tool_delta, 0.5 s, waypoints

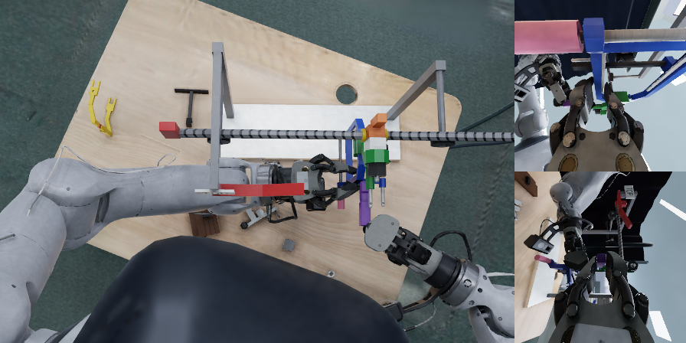R 183 822 38, -85 0 52, -1 -100 -1, 15. L 177 884 130, 96 -27 2, -2 0 100, 14. Camera 1092, 0 99 16, 100 0 0

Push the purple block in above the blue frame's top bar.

R500500500500500500485 L503498501500500500486
